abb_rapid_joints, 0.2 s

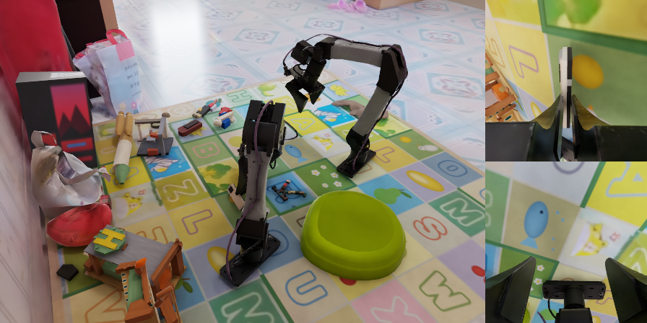R joints 5 75 71 -66 2 4, 248 -290 177, 33 0 -94, 1 -100 0, 85. L joints -60 109 65 -62 -39 -38, 196 151 44, 44 50 -74, -31 -69 -65, 9. Camera -418 802 873, 53 -58 -62, -73 -68 0
T_ROB_R: MoveAbsJ [4.8,75.3,70.9,-66.3,1.6,4.3], vmax, fine, tool0;
T_ROB_R: g_MoveTo 84.5;
T_ROB_L: MoveAbsJ [-60.4,108.7,64.7,-62.1,-39.3,-37.6], vmax, fine, tool0;
T_ROB_L: g_MoveTo 9.2;

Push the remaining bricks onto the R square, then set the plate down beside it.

T_ROB_R: g_MoveTo 84.7;
T_ROB_L: MoveAbsJ [-60.6,110.2,64.3,-58.8,-39.2,-37.7], vmax, fine, tool0;
T_ROB_L: g_MoveTo 0.0;
